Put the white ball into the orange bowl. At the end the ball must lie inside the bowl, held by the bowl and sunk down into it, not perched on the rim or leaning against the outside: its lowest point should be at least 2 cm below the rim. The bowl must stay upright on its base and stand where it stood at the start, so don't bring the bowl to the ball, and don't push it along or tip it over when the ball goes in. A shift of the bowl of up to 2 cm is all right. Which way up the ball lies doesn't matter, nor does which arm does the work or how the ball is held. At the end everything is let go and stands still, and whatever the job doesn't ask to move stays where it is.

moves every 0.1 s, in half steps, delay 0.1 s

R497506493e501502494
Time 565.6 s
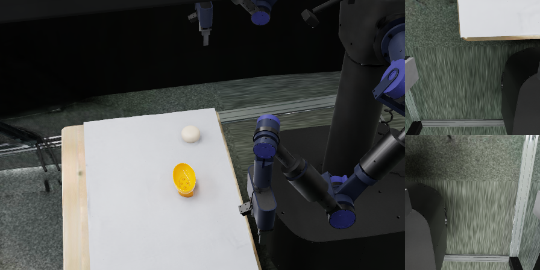C543 R500848753500600501482500598090e555832770 L539846518501600500484500599090e595832522

R489518472502508502500e506506479
R479538446503516505500e511510461
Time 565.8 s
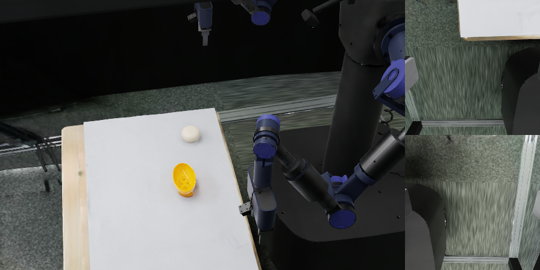C543 R499849752499600501483499598090e556832769 L539846518501600500484500599090e595832522

R473558418503518505500e518514442
R473570396505522507500e525514427
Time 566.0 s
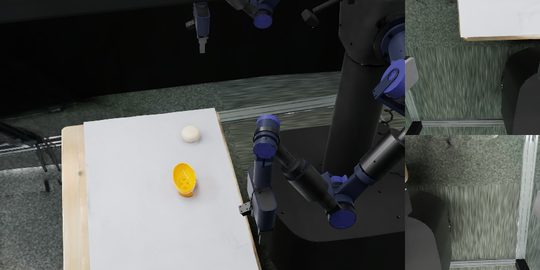C543 R496855745498600503489497599090e558834765 L539846518501600500484500599090e595832522

R475574374506522511500e530512418
R480574357508520515500e535510413
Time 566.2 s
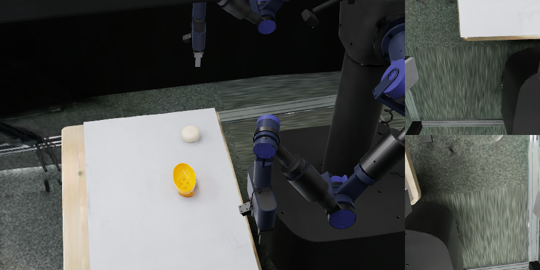C543 R493863733495600506498494600090e561835757 L539846518501600500484500599090e595832522

R484568345507518521500e540506409
R491558336504514525500e544502410
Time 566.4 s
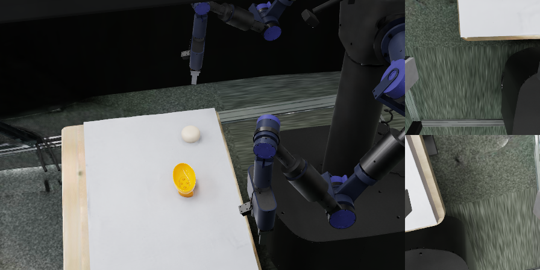C543 R491872718489599510507491599090e565836748 L539846518501600500484500599090e595832522

R498544331500510526500e543496414
R505530337497506528500e540494422
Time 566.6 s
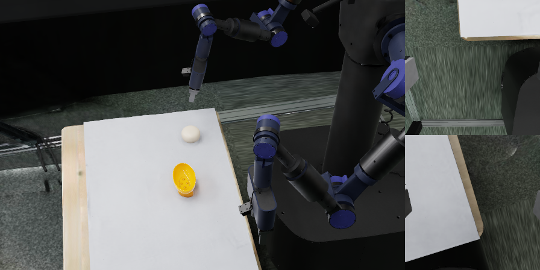C543 R490878700480597512513491599090e570837738 L539846518501600500484500599090e595832522

R510516347493504527500e538492431
R512504370492502523500e532490445
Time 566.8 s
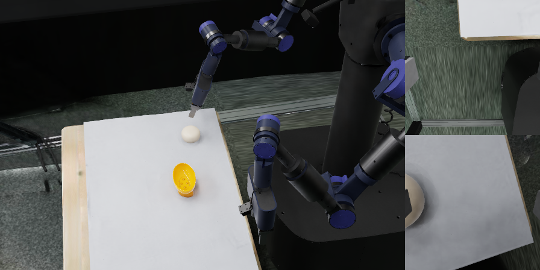C543 R491881683470595511516494599090e574836731 L539846518501600500484500599090e595832522

R511496400493500517500e522490457
R506492442496500511500e513494474
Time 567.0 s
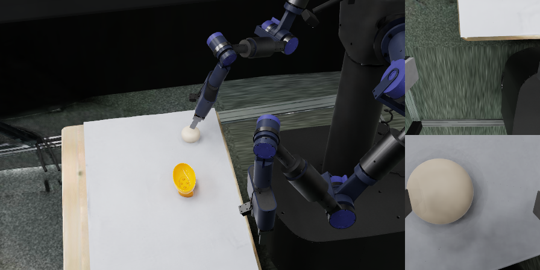C543 R493882670463592508517498599090e577835726 L539846518501600500484500599090e595832522

R502494478e504496489
R499496496
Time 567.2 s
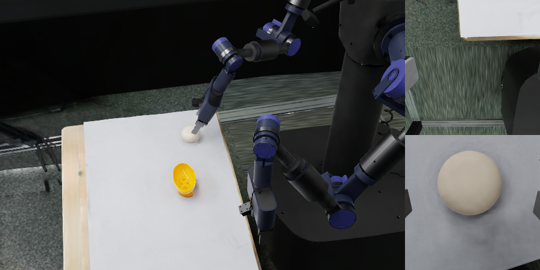C543 R494882665460591507516499599090e579835723 L539846518501600500484500599090e595832522

R498496498
R498494498
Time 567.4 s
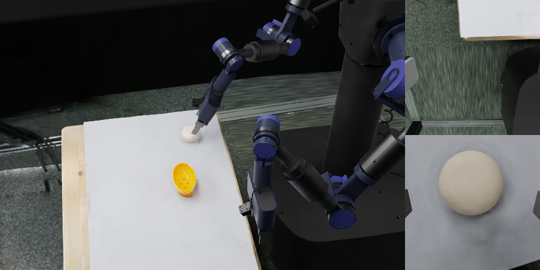C543 R494882665459591507516499599090e579835723 L539846518501600500484500599090e595832522

R496494499
hold
hold
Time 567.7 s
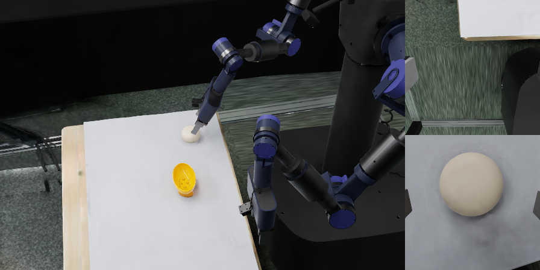C543 R493881665459591507516499599090e579835723 L539846518501600500484500599090e595832522

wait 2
R496512499500502498500
R494522499
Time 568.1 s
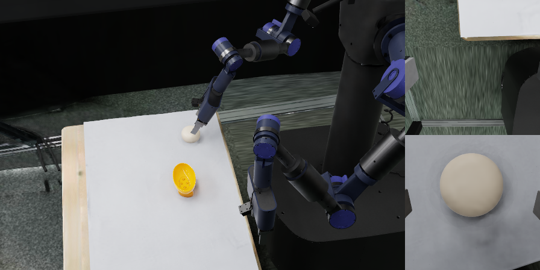C543 R493882665459591507517499599090e578834723 L539846518501600500484500599090e595832522

R492524501
R490524500e478504521
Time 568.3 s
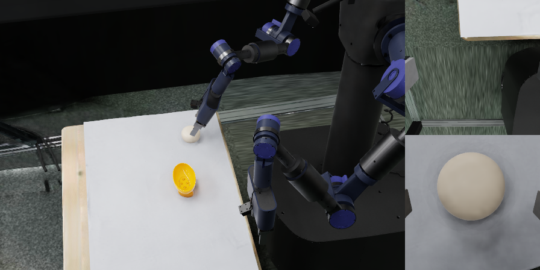C543 R492884665460591508517499598090e578834723 L539846518501600500484500599090e595832522

R490526500e476504524
R487524504
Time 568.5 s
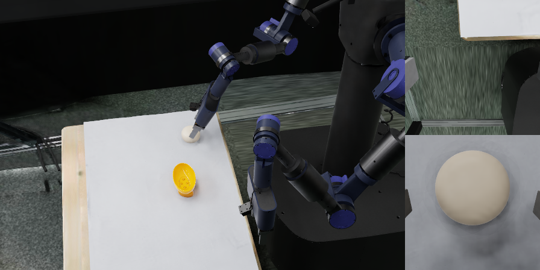C543 R491887665460591508518499598090e576835725 L539846518501600500484500599090e595832522

R489524502
R489524502
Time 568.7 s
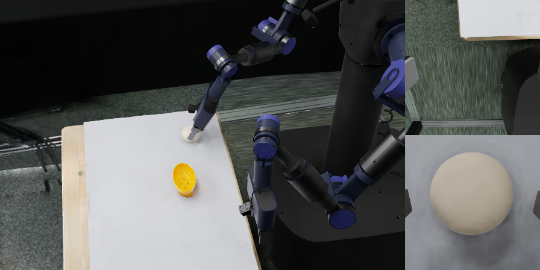C543 R490889665460591508518499598090e575835726 L539846518501600500484500599090e595832522

R491518503
R494514501e485502514
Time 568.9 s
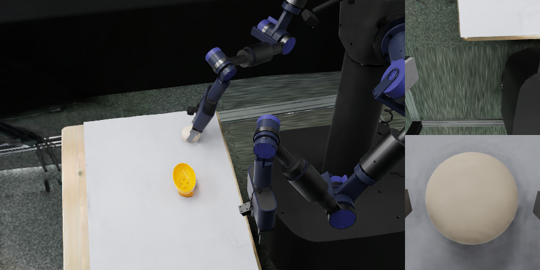C543 R489892665460591508517499598090e574835726 L539846518501600500484500599090e595832522

R496510499e483502515
R495506503
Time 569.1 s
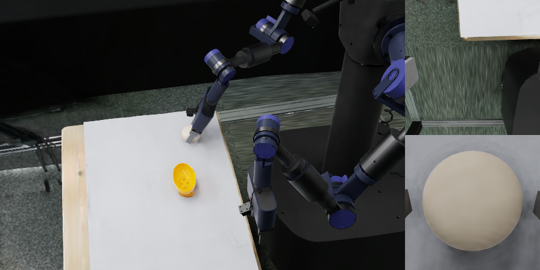C543 R489893665460591508518499598090e572835727 L539846518501600500484500599090e595832522

R498502502498500500495
R498500500498500500495
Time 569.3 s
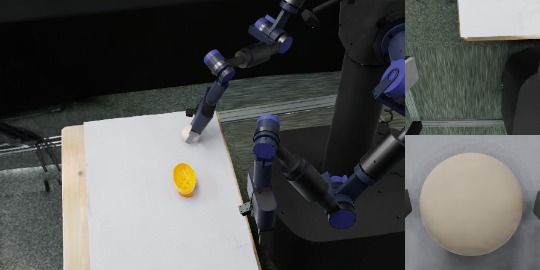C543 R488894665460591508518500598088e572835728 L539846518501600500484500599090e595832522

R500500500500500500490
R500500500500500500490
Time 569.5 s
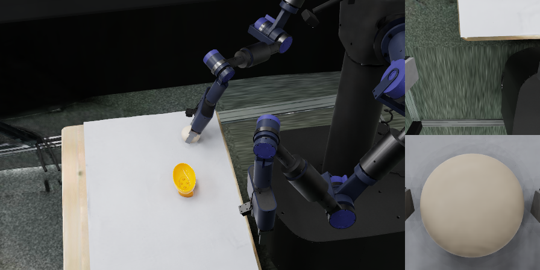C543 R488894665460591507517500598083e572835728 L539846518501600500484500599090e595832522

R500500500500500500490
R500500500500500500490
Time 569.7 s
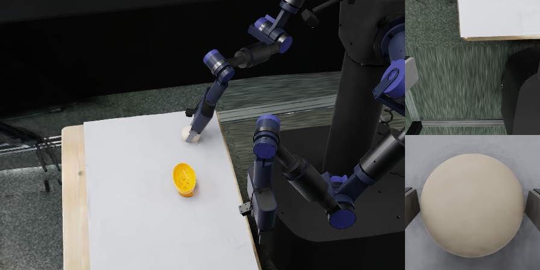C543 R488894665460591507517500598075e572835728 L539846518501600500484500599090e595832522

R500500500500500500490
R500500500500500500490
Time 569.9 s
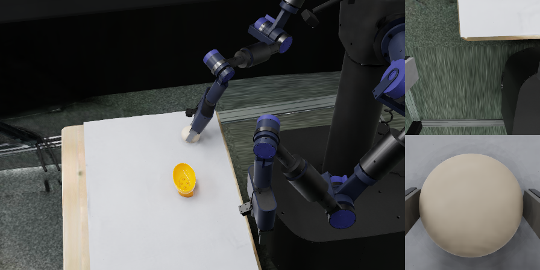C543 R488894665460591507517500598071e572835728 L539846518501600500484500599090e595832522

R500500500500500500495
R500502500500500500495
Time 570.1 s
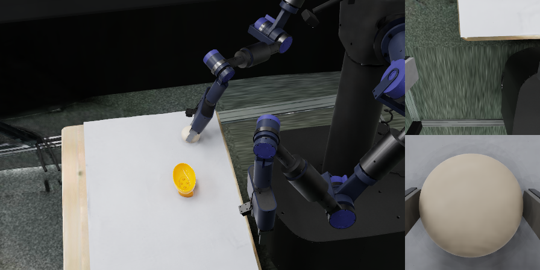C543 R488894665460591507517500598071e572835728 L539846518501600500484500599090e595832522

R500488500500500500495
R500476500500500500505
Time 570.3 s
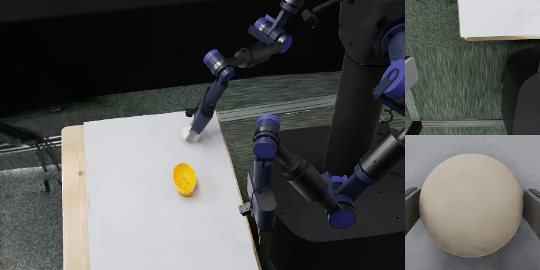C543 R488894665460591507518500598071e571835728 L539846518501600500484500599090e595832522

R500474500
R500474500
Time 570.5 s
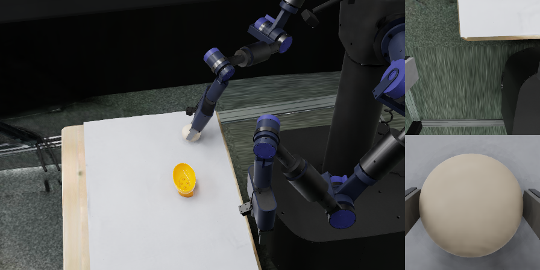C543 R488892666460592508518500598071e571835728 L539846518501600500484500599090e595832522

R498472500
R498472500e481496505
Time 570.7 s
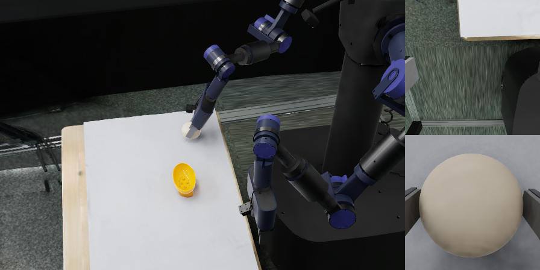C543 R488889666460592508518499598071e571834728 L539846518501600500484500599090e595832522

R500472500e481496507
R498472502
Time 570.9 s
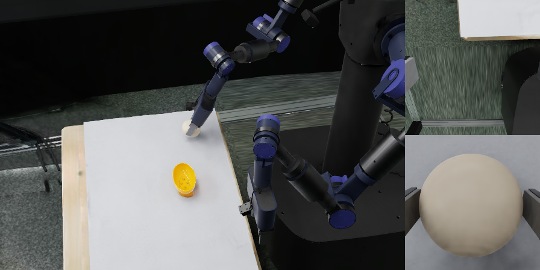C543 R488886665461592507518500598071e569834728 L539846518501600500484500599090e595832522

R500486500
hold
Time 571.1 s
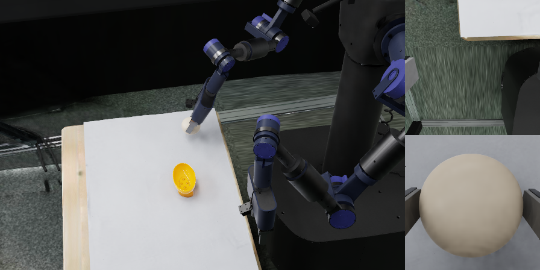C543 R488883666461592507518500598071e568834728 L539846518501600500484500599090e595832522

hold
hold
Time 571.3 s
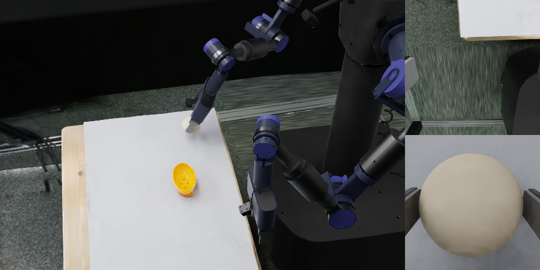C543 R488883665461592507518500598071e568834728 L539846518501600500484500599090e595832522

R498498477500494502500e493496495
R498490418495480505500e475486482
R498480356490464509500e457472468
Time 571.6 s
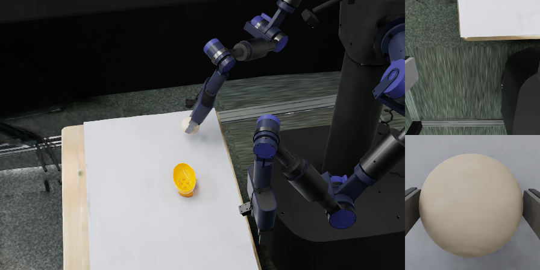C543 R488882661459591505514501599071e566833727 L539846518501600500484500599090e595832522

R504476318488454510500e443460456
R510474311490450510500e435450450
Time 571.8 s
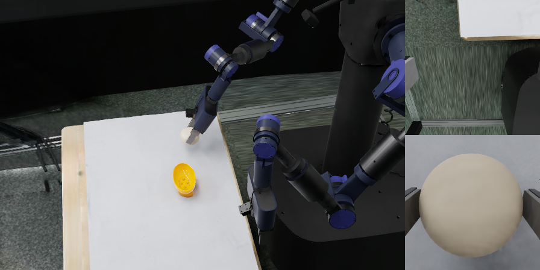C543 R488880644456590495499505600071e561829723 L539846518501600500484500599090e595832522

R506476331492454513500e433444450
R500480366494464513500e440446459
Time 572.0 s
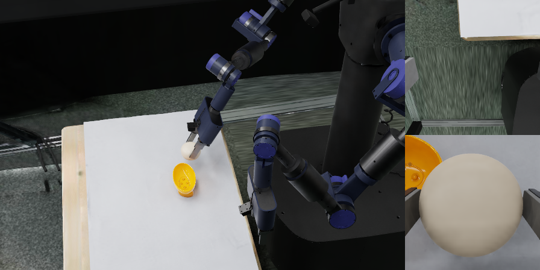C543 R489878624455587483480508598071e554824718 L539846518501600500484500599090e595832522

R494484406498474510500e453452466
R491488448499484506500e471468479
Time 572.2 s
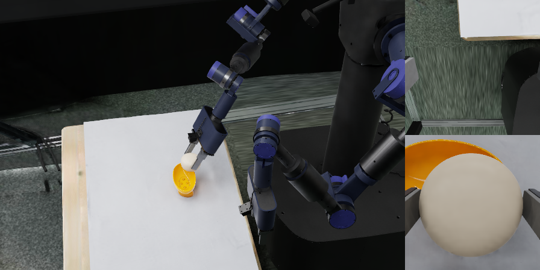C543 R489877611454585476467509594071e548819714 L539846518501600500484500599090e595832522

R495494481499494504500e489490494
hold
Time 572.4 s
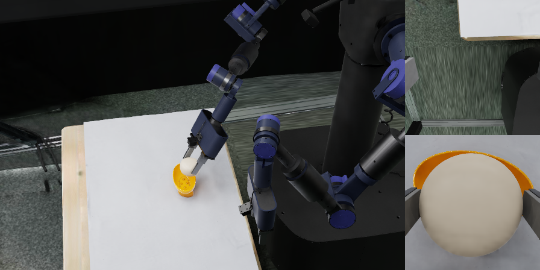C543 R489876606453584473463509592071e546816712 L539846518501600500484500599090e595832522

hold
hold
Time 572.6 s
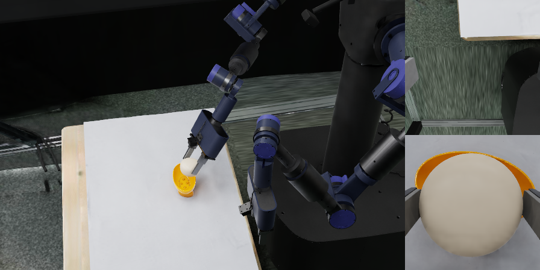C543 R489875606453584473462508592071e546816712 L539846518501600500484500599090e595832522

hold
R492504497
R483508491
R483512491
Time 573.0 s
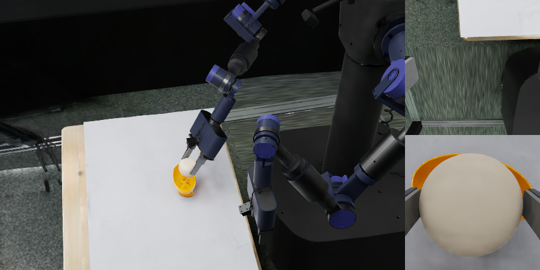C543 R487876606453584474463508593071e545815711 L539846518501600500484500599090e595832522

R485514491
R487516494
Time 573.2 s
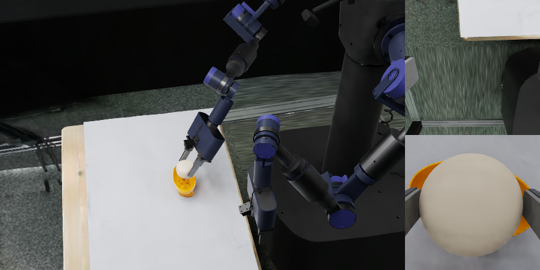C543 R485878605453584474463508593071e545814710 L539846518501600500484500599090e595832522

R489516492
R493520495
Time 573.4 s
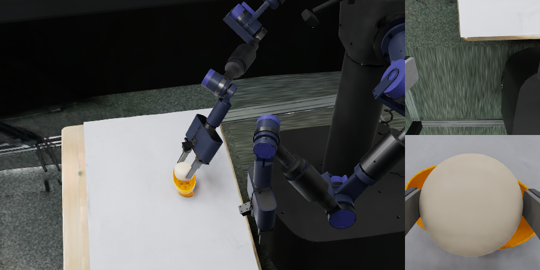C543 R484879604453584474463508593071e545814709 L539846518501600500484500599090e595832522

R495522495
R498520498
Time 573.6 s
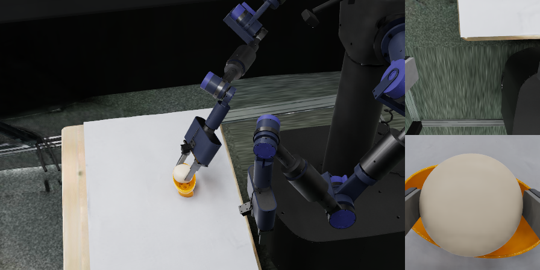C543 R483882604453584474463508593071e546813708 L539846518501600500484500599090e595832522

R500514498
R500510500
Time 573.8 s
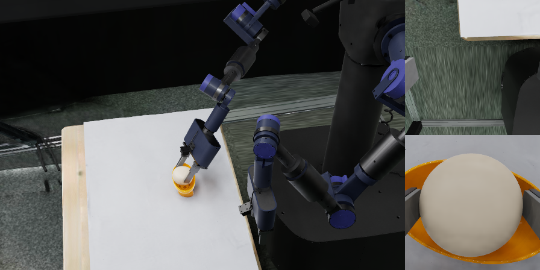C543 R483883604453584474463508593071e546813708 L539846518501600500484500599090e595832522

R500508500
R500504500498500498514
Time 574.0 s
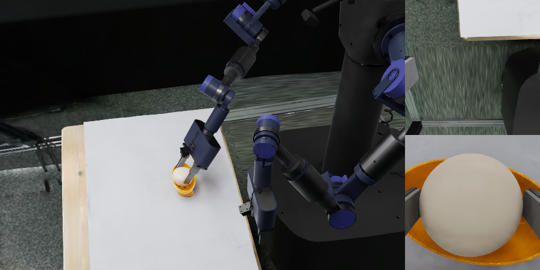C543 R483884603453584473463508593071e546813708 L539846518501600500484500599090e595832522

R500500500498500498508
hold
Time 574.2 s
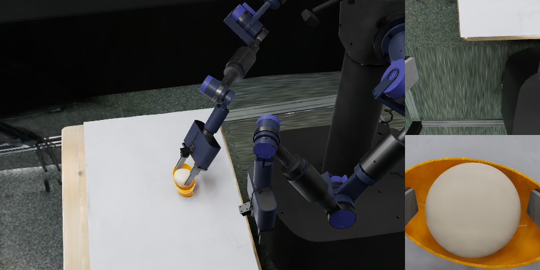C543 R483885603453584473463509592080e546813708 L539846518501600500484500599090e595832522

hold
hold
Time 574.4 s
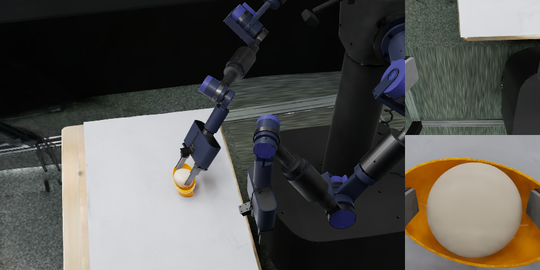C543 R483884603453584473463509592079e546813708 L539846518501600500484500599090e595832522

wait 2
R504490503
R508478503
R507476505
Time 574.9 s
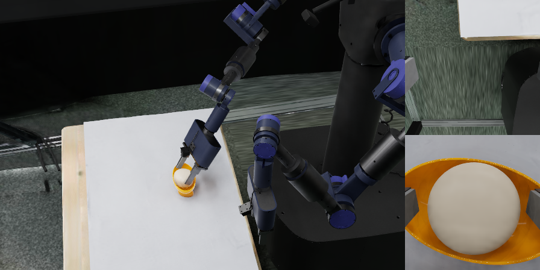C543 R483883603453584473463509592079e546814708 L539846518501600500484500599090e595832522

R509476506
R511478506500500500511
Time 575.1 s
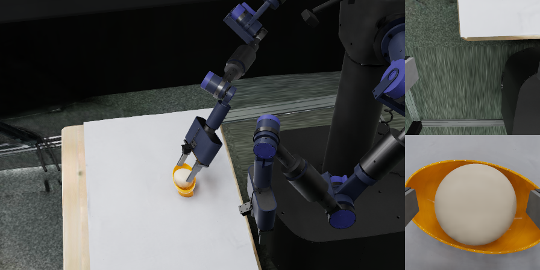C543 R485880604454584473462509592079e546814709 L539846518501600500484500599090e595832522

R511478508500500500511
R513478508
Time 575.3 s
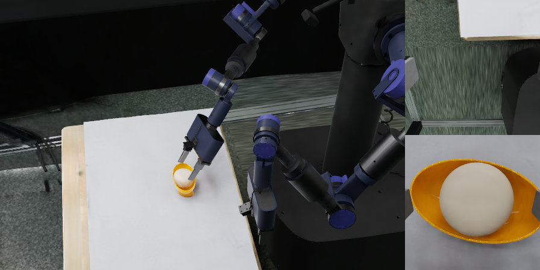C543 R486878604454584473462509592089e545814710 L539846518501600500484500599090e595832522

R513480508
R513480508
